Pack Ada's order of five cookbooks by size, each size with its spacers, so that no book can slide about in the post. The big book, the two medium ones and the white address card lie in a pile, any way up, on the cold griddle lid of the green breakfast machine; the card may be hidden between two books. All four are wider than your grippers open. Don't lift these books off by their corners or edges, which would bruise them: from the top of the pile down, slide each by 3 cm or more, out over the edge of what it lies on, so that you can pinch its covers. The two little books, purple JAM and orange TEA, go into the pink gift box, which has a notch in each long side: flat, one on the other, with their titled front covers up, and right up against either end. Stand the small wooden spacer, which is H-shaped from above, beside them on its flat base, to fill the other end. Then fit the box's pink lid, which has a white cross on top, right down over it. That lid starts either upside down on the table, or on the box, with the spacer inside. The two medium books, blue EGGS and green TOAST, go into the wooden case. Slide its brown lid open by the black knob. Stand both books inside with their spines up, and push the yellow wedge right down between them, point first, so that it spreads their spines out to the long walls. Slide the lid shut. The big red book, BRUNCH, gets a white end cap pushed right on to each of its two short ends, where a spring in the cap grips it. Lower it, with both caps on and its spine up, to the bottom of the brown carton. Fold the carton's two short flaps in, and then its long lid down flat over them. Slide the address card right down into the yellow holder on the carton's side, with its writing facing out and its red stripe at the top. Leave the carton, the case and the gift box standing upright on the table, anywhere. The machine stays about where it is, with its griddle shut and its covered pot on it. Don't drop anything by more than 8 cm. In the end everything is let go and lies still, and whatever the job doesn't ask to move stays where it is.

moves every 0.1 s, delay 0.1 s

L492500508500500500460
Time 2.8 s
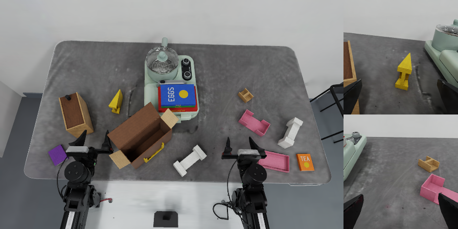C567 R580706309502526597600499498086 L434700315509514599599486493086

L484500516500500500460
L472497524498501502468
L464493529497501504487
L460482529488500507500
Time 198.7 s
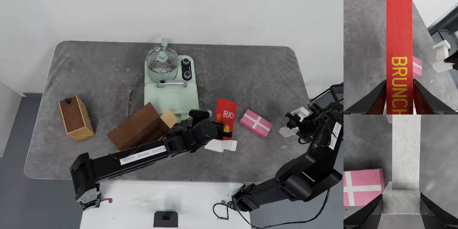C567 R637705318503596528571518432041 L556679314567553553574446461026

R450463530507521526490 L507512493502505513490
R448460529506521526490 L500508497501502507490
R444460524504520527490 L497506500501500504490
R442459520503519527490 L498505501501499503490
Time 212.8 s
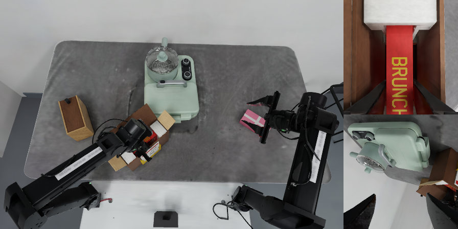C567 R572664319438562548468536412058 L480709304529592526566501425026

L506499502
L505499502
L505499502
L505499502
L505499502
L504499501
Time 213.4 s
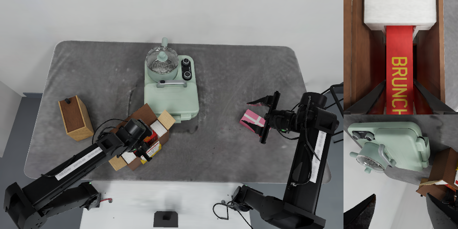C567 R572664319438562548468536412058 L481709304529592527566501424026

L503500500
L502499499
L502499499
hold
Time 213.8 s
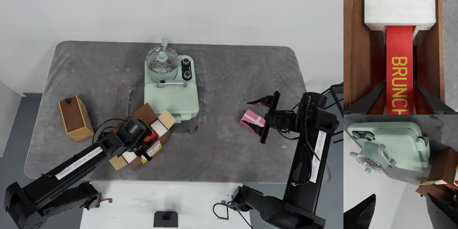C567 R572664319438562548468536412058 L481709304530591527565501424026

hold
hold
hold
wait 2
R500500500500500500460 L500500499500500500514
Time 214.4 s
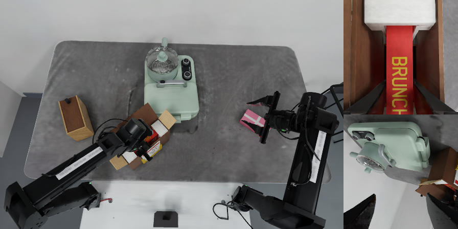C567 R572664319438562548468536412058 L481709304531591527565500424026

R500500500500500500460 L500500499500500500509
R487499495500497497460 L498490498500500500507
R475498489499494494476 L492485494498500504500
R458494481500490490493 L488469492498500504500
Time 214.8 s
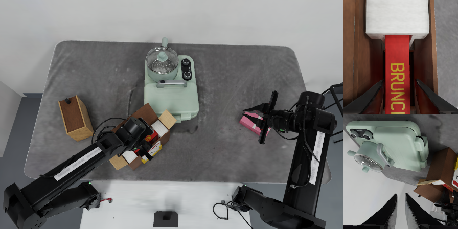C567 R569663318438564546472538412004 L483705305534590528564499423034

R448492477501488486500 L485459491498499504500
R440488476503487483500 L480456499502495500500
R438488478504487482500 L476458508505490496500
R436493483505490481500 L471468521511486490500
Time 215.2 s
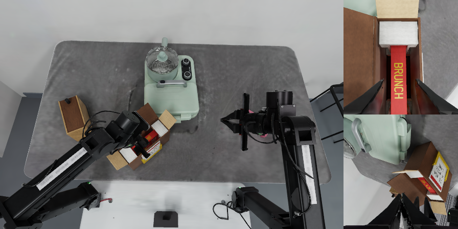C567 R546659309443574535500543410000 L481687305538587531566498425034

R435497486505492481500 L470477529515483486500
R435504487507494481500 L471481531517483486500
R436510486509495480500 L472480529518485487500
R438515482512496481500 L475482522515488490500
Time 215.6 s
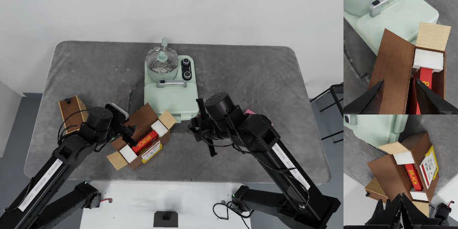C567 R518657303456584533526547416000 L472676316547569555579496438034

R440517478515497482500 L479484515512490493500
R442519473517496484500 L487493507506494497500
R444521470519496485500 L492501503501496500500
R448523466521495487500 L495506501498497502500
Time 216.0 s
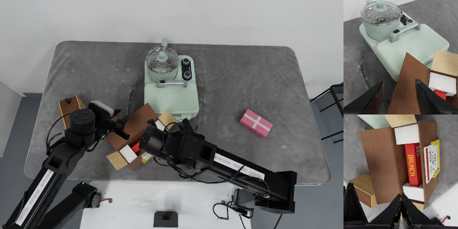C567 R491664293471585544546553429000 L467669321548555568583496445034

R450525463522494488500 L494507500498497502500
R452527461523493490500 L494506500498497502500
R455531460524492491500 L494506500498497502500
R460534465523492493500 L494505500498498502500
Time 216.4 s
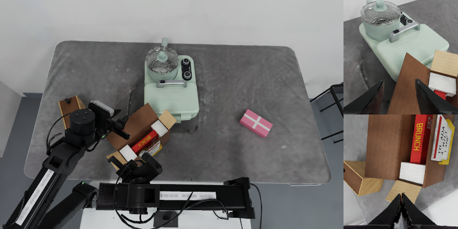C567 R470675277477575563562561450000 L467669321548555568583495445034

R463535470521493494500 L496504500
R473531489516495496500 L498503500
R481528504511497496500
R490514510507499498500
